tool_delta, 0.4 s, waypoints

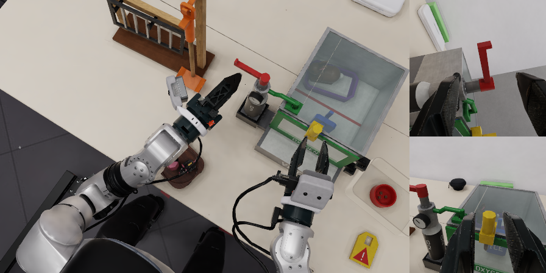R 183 622 135, 29 1 96, 96 -4 -29, 27. L 52 639 254, 70 -5 71, 9 -98 -15, 53. Camera 849, 0 97 24, 100 0 0

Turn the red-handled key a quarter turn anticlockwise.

R500500500500500500501 L514498503489488534501
